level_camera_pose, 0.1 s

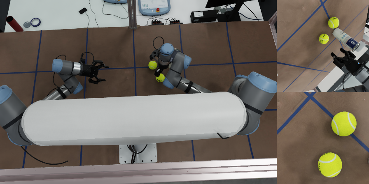R 149 1433 665, 0 100 0, 68 0 73, 86. L -218 1254 569, 88 47 3, 31 -62 72, 87. Camera 1587, -1 94 33, 100 2 0
R537858416500600500568500573086 L446813392588547503531438572087

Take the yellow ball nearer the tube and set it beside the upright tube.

R537852416500600500568500573087 L446813392588547503531438572088
